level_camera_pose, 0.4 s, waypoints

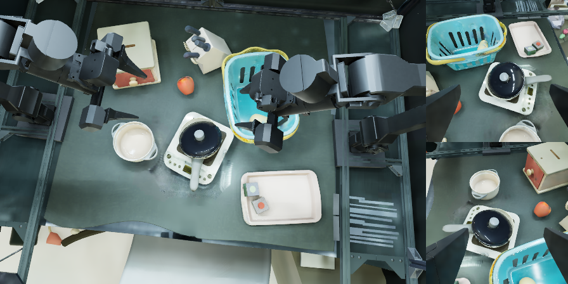R 64 579 211, -73 67 9, 16 4 99, 71. L -154 565 232, 77 64 -10, -14 2 -99, 86. Camera 859, 0 97 23, 100 0 0
R516645303427567509516504599071 L461641308577564490486502401086

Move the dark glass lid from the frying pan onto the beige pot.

R501661305448581528558510581046
